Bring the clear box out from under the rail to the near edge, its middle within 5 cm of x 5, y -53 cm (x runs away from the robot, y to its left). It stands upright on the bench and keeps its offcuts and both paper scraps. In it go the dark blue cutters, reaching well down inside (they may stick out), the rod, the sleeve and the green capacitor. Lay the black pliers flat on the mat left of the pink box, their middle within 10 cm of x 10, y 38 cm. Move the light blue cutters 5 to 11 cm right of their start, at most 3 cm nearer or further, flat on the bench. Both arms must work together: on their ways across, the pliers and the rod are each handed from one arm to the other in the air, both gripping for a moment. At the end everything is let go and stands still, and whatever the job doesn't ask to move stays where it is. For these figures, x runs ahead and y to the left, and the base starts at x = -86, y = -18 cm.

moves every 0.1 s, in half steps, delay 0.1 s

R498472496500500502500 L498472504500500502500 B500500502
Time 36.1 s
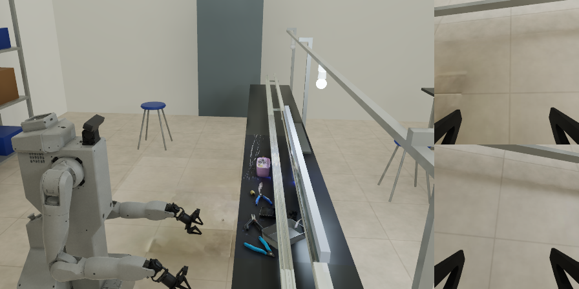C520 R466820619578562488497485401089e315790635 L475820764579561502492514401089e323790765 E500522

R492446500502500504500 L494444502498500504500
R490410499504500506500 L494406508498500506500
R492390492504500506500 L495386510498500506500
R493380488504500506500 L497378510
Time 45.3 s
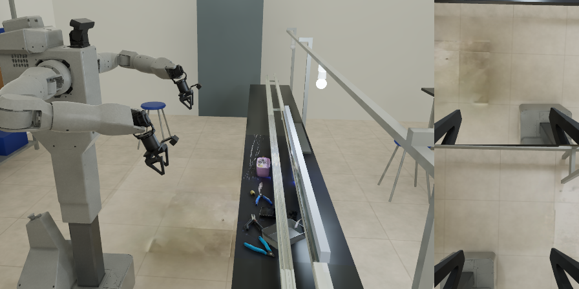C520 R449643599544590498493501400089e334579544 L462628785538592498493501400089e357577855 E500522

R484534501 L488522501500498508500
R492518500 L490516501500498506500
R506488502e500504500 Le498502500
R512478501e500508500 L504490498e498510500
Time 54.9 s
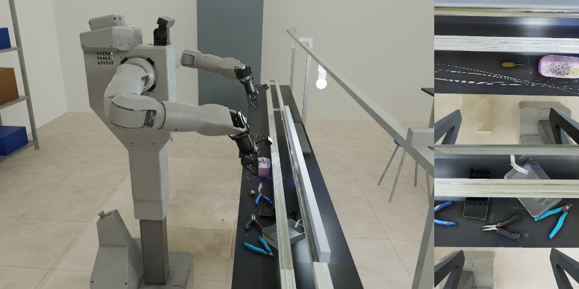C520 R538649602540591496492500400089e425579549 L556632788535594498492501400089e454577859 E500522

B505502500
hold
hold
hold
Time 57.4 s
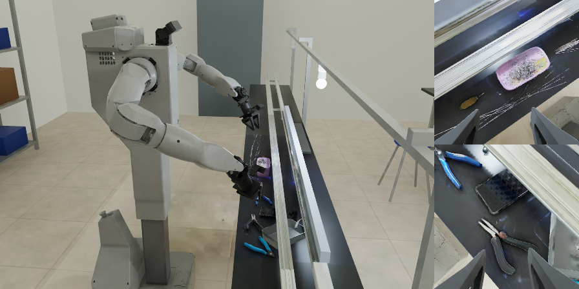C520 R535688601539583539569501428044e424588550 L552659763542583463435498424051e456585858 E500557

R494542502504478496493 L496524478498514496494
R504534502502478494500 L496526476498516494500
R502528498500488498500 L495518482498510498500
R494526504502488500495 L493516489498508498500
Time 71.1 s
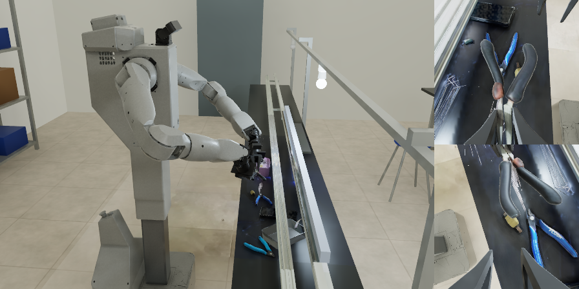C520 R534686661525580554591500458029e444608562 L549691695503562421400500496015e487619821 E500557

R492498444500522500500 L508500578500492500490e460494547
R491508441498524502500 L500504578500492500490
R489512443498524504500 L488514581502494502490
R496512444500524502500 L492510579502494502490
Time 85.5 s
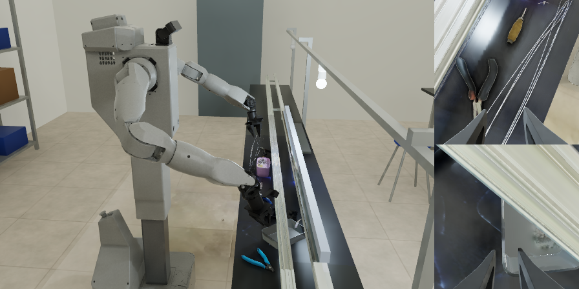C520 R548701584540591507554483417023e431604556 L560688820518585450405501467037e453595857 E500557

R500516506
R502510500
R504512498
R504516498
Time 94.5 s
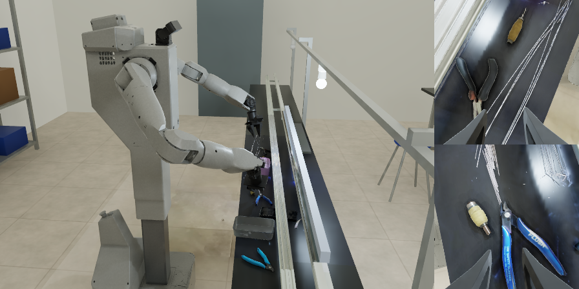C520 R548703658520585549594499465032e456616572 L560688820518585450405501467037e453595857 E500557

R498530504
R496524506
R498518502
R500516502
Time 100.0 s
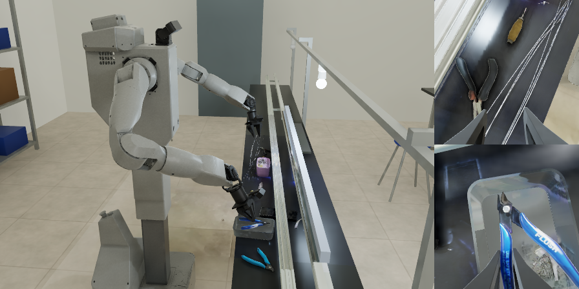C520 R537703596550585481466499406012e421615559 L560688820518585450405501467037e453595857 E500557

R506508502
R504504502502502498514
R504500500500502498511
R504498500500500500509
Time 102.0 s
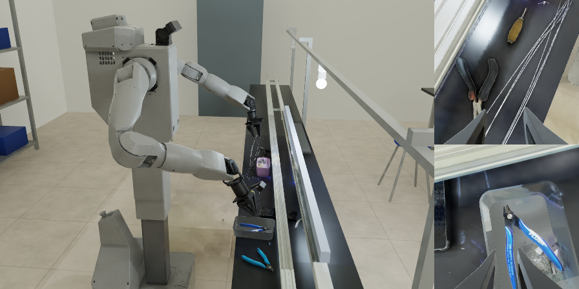C520 R538695598552583480466499406022e421613558 L560688820518585450405501467037e453595857 E500557

R521510567499484484500
R520520577501484484500
R524518578501484482506
R526516570499486482506
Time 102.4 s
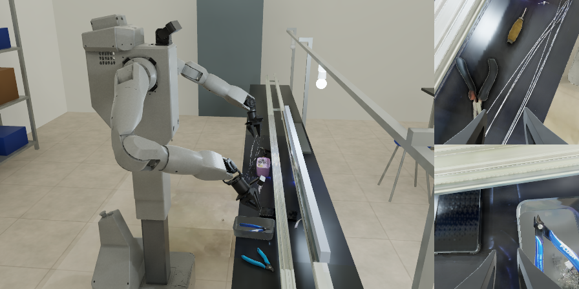C520 R544696612565575486478501402024e424619562 L560688820518585450405501467037e453595857 E500557

R523516568499486482505
R525518568499486482500
R525518568499486484500
R525516568501486484500e509548537
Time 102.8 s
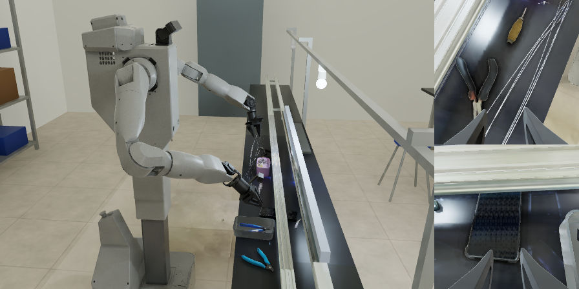C520 R548700625574566492489501401028e426627568 L560688820518585450405501467037e453595857 E500557

R528514570501486484500e509550539
R523518568499488486500
R509518543499494492500
R511512539501494492505
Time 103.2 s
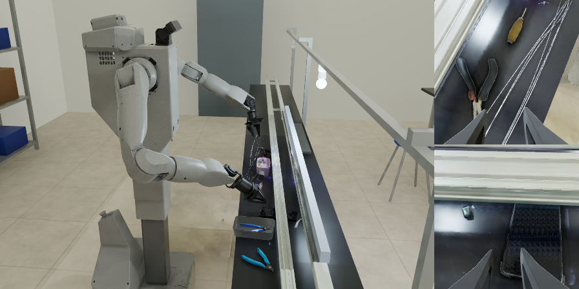C520 R553703638581559498497501400028e429634574 L560688820518585450405501467037e453595857 E500557

R513508537499492490505
R517506533499494490500
R514502523500496494500
R508504525502496496500
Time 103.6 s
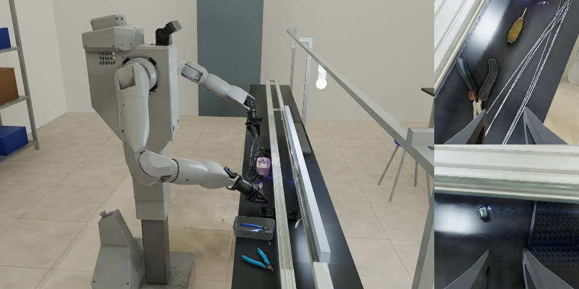C520 R555704642584555501501500400032e430637577 L560688820518585450405501467037e453595857 E500557

R508502523500496494500
R507502517500496494500
R505502518
R505502516500496496500
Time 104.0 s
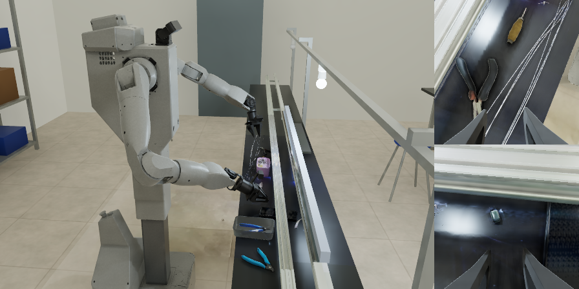C520 R557705646585552503504500400032e432639579 L560688820518585450405501467037e453595857 E500557

R507500513500496496500
R507502513500496496500e497512512
R505500512e497512512
R501502510
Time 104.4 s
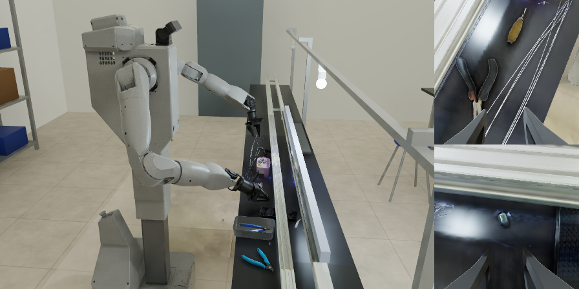C520 R559704649587549505506499400032e432641581 L560688820518585450405501467037e453595857 E500557

R496502504
R496504500
R496504498
R496502498
R496502500
hold
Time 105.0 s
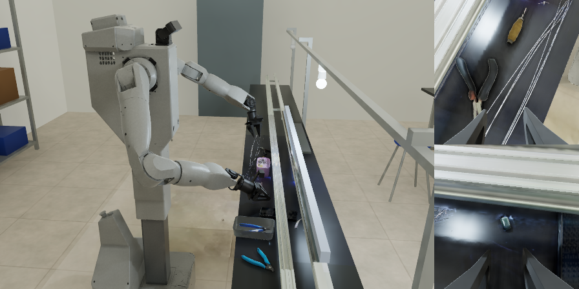C520 R559704649587549505506499400032e432641582 L560688820518585450405501467037e453595857 E500557

hold
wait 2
R518508503
R537516505
R549518508
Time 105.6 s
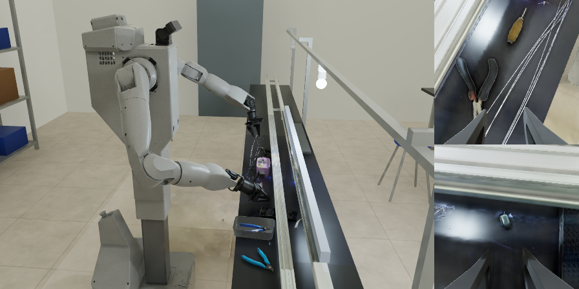C520 R560707649586550505506499400032e433642583 L560688820518585450405501467037e453595857 E500557

R551506510
R545502508
R530502504
R524502502
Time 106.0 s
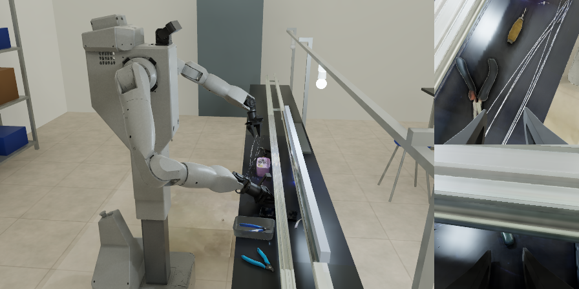C520 R568710650587550505506500400032e438645588 L560688820518585450405501467037e453595857 E500557

R522500502
R522498502
R520498502
R516498501
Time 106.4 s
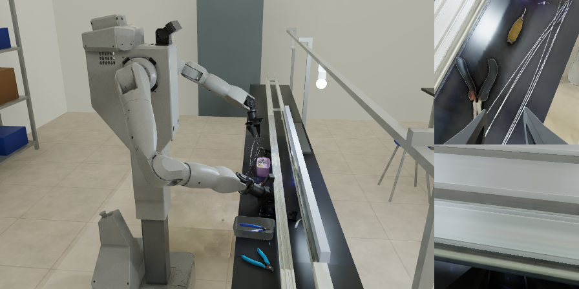C520 R571710650587550505506500400032e440645589 L560688820518585450405501467037e453595857 E500557

R516500503
R516500501
R514500501
R508500499e499506508
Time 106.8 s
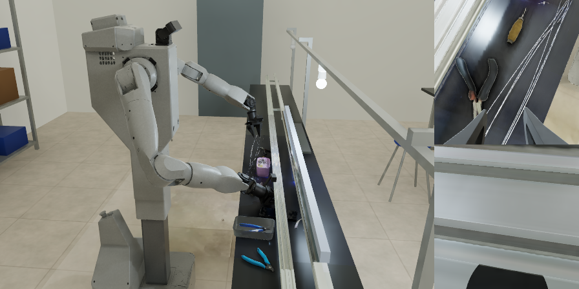C520 R574710651587549505506499400032e442646591 L560688820518585450405501467037e453595857 E500557

R504500500e496506506
R500502502502500500467
R500502500500500500467
R500500500500500500482
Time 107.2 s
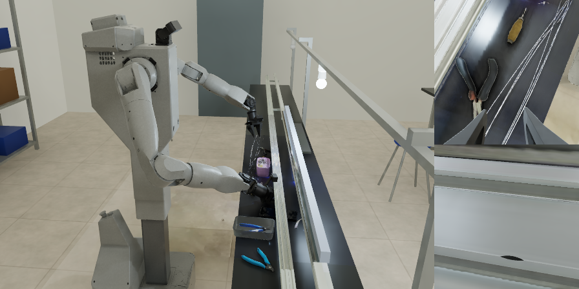C520 R574710651587549505506500400015e442646591 L560688820518585450405501467037e453595857 E500557

R502498500500500500489
R502498500500500500489
R502498500500500500489
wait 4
R478494500
R456490497
R437482495
R431476487
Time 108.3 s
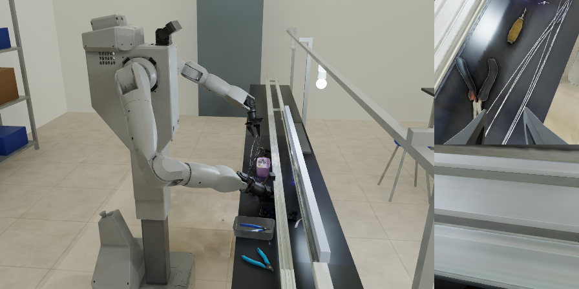C520 R570709652587549506506500400012e439646590 L560688820518585450405501467037e453595857 E500557

R444472472500502500490
R453474468500504502490
R466480447500510504490
R475478434500512504490e462482471
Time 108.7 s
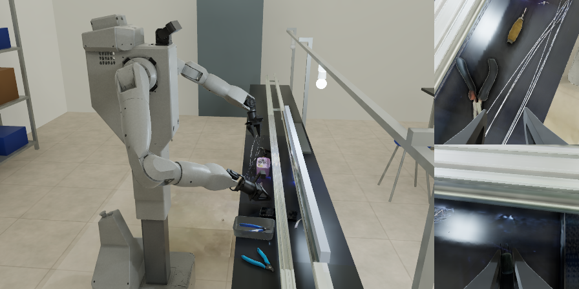C520 R560705648586551504505500400012e432642583 L560688820518585450405501467037e453595857 E500557

R482484425500514504490e464482473
R480496425498514504490
R478502429500512506490
R482496429500512506490
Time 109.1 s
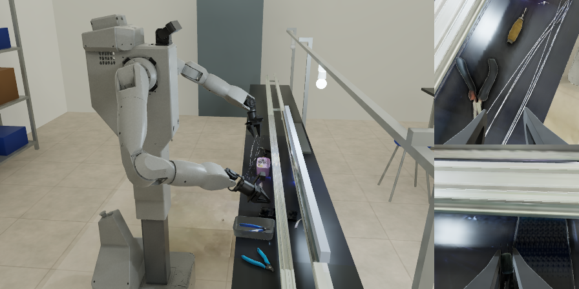C520 R557702634585553496495501400012e426639577 L560688820518585450405501467037e453595857 E500557

R488490425500514506490
R490486423498514504490
R490486425500514504490
R488488427500514504490e474482482
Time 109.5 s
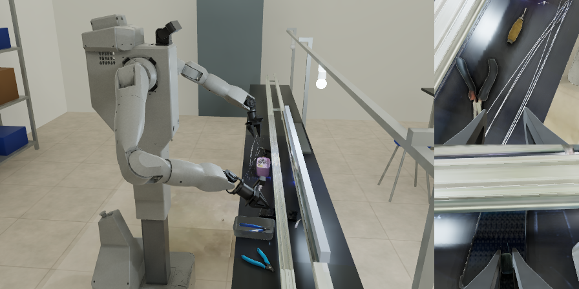C520 R555701620582556489486501401012e423635573 L560688820518585450405501467037e453595857 E500557

R484494425500514506490e473484484
R480498429500512506490
R480498429498512506490
R484494425498514506490
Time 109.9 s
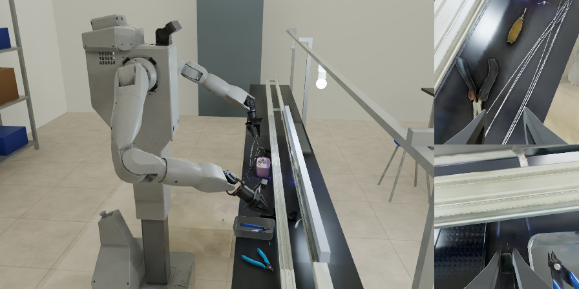C520 R552700605578559481476502403012e419631569 L560688820518585450405501467037e453595857 E500557

R488490425500514506490
R490488425500514504490
R488492425498514504490e483486489
R486502427498514506490e483492493
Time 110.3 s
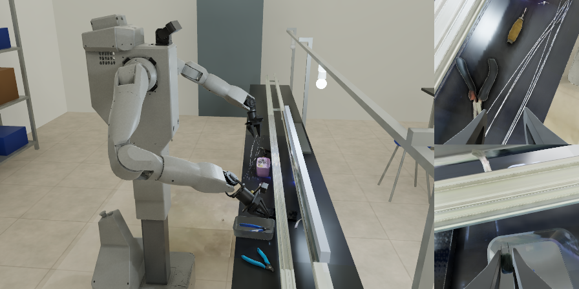C520 R551697594575561476468502405012e417627566 L560688820518585450405501467037e453595857 E500557

R484510455500510506490
R488524475500504504490
R494530476500504504490
R498526476
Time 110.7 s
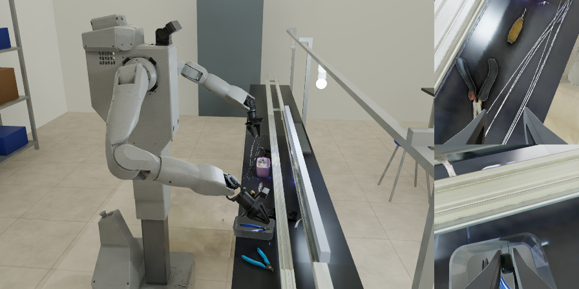C520 R550700583572563471462501408012e415627566 L560688820518585450405501467037e453595857 E500557

R501522486
R500520500
R500520506
R502514504
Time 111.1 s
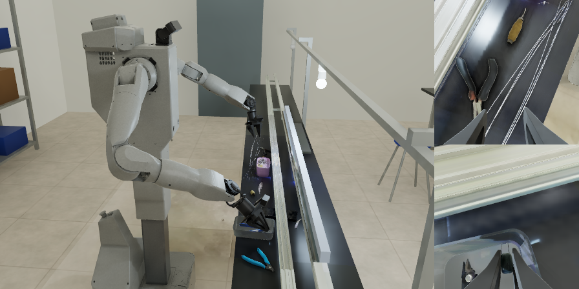C520 R549705581570565470461500408012e415628567 L560688820518585450405501467037e453595857 E500557

R504510498
R504508498
R504508500
R504508502
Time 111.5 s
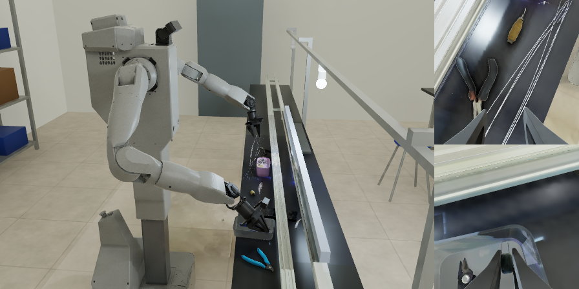C520 R549708581570565470461500408012e416630568 L560688820518585450405501467037e453595857 E500557

R502502502500500498514
R504496502500500498511
R504494500498500498509
R502494500
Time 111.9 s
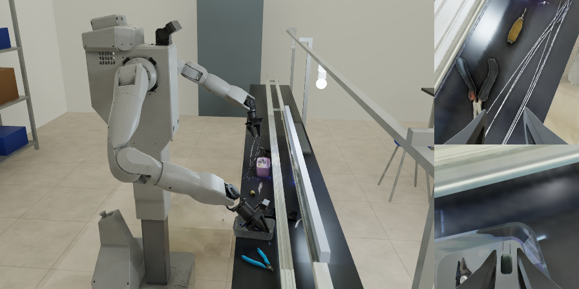C520 R550709581570564470461500408021e416630568 L560688820518585450405501467037e453595857 E500557

R502496502
R502496502
R502496502
hold
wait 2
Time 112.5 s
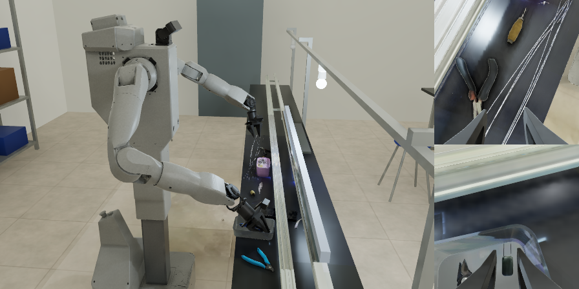C520 R550709581571564470461500408021e416630568 L560688820518585450405501467037e453595857 E500557

hold
R498474500 L500502494502502500500
R496446500 L501504486506504498500
R493440513500494502500 L503506482506506496500
R495440512498490502500 L502506478506506496500
R492464525496478504500 L504506480506506496500
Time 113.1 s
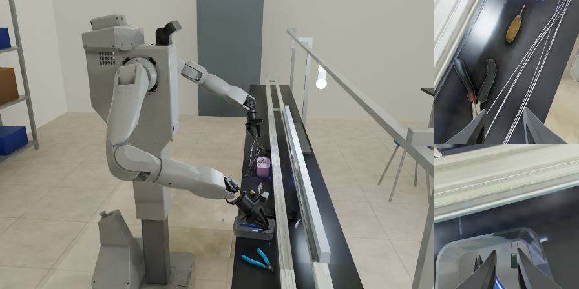C520 R549701584571564471463500407021e415627566 L560688819518586453405503470037e453595857 E500557

R493482537494468506500 L504506476506506496500
R494494547493462509500 L504508474506506496500
R496496550493462509500 L504508474508506495500
R498494552492462507505 L504510474508508495500
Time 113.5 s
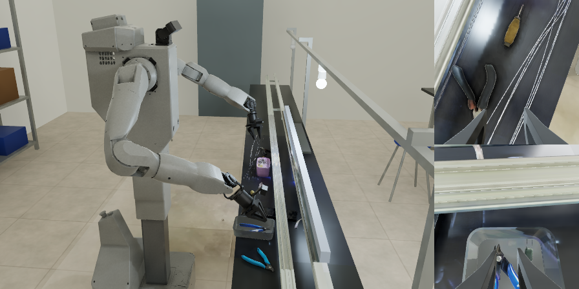C520 R548698593573567487487495401021e415621562 L561690815519588457404508474037e454596856 E500557

R498494550492462507505e504492496 L506508471506508494500
R498496548492462507505e506494498 L506508471506508494500
R496500550492462507500 L504508472508508495500
R498496548492464507500 L504508472508506495500
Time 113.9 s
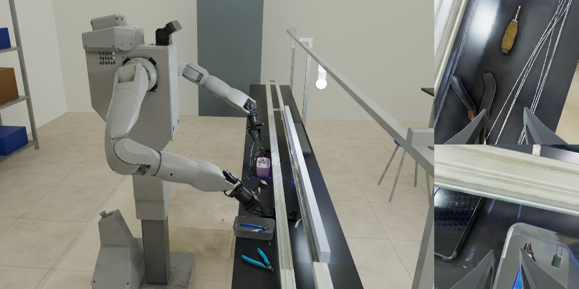C520 R548698603572569502512490401027e416620562 L561692811520589460403512480037e455597855 E500557

R500494546492464507500 L506506469508506493500
R501492542492462507500 L504508472508508493500
R501494542492462507500 L504510474508508495500
R501494542492464507505 L504508474506508496500
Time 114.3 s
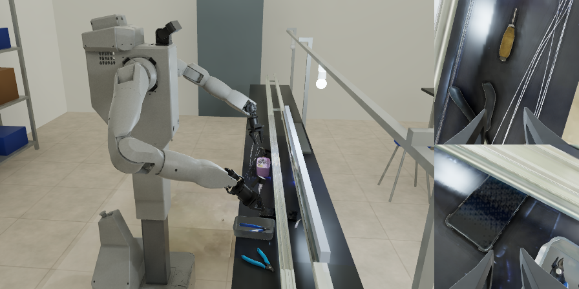C520 R546699616564574520543487411027e420619561 L562695806521591465403517486037e456598854 E500557

R503494544492464507505 L506506471506506494500
R504494546492464507500 L506508471506506494500
R505494544492464505500 L504508472506506496500
R504494552494464504500 L504508472506508496500
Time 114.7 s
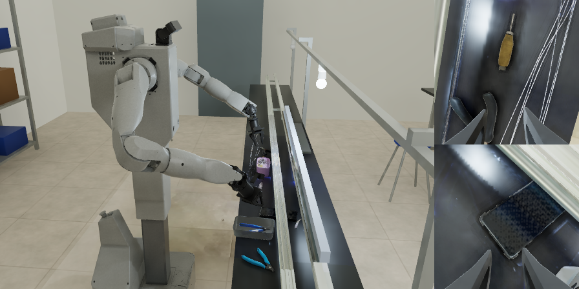C520 R545699624555578531564485424032e425618561 L563696802523592467403521490037e458599853 E500557

R502494554494464506500 L504508472508508495500
R504494554492464507505 L506508473508506495500
R506494554492464505505 L504508472506506496500
R506492556494464504500e542514521 L506506471504506496500
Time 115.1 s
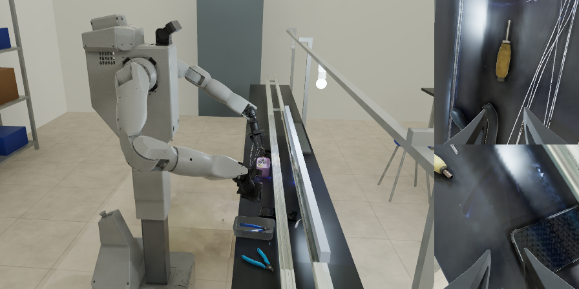C520 R544700635541582540582485445034e432619563 L563698798524593471403524496037e459601852 E500557

R505494558494464506500e544516525 L506506471506506496500
R503498562494464506500 L506506475506506494500
R503496564494462504500 L504506474506506494500
R507492564494462504505 L502506478504504496500
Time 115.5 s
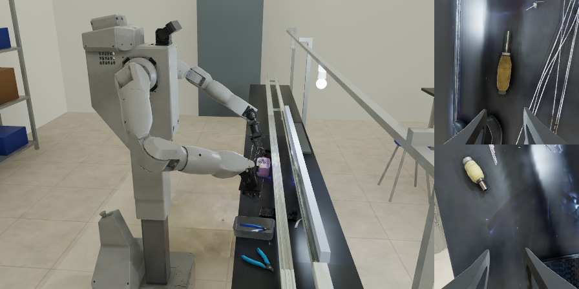C520 R542701646525586544595488470036e441621568 L564700794526593474404527501037e461602851 E500557

R507492564494464504505 L503504482504504498500
R509492563494464504500 L503504482504504498500
R505494566494462506500 L503504484504504498500e502514494
R507494542498478502500 L503502486
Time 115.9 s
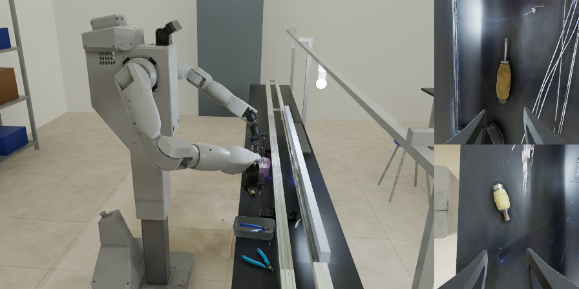C520 R541701658508589545600493497040e451622573 L565701791528593476404529504037e462603850 E500557

R509492537498480502500 L499504488
R499498534496476504500 L491510493502502500500
R502500528494478504500 L493506492
R507494532498482502500 L497504492
